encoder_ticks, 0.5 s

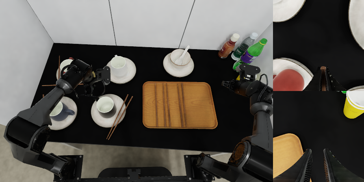R joints -25 83 -59 9 39 -16, 336 -462 151, 55 -16 -82, -29 -96 0, 16. L joints -25 98 -79 14 63 58, 365 206 114, 25 11 -96, -96 -6 -26, 5. Camera -25 -16 832, 44 0 -90, 0 -100 0
1767,2994,1374,2152,2490,1864,16,1768,3163,1148,2212,2763,2704,5

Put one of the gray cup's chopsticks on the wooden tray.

1767,2991,1374,2154,2490,1863,16,1622,3170,1093,2190,2803,2779,0
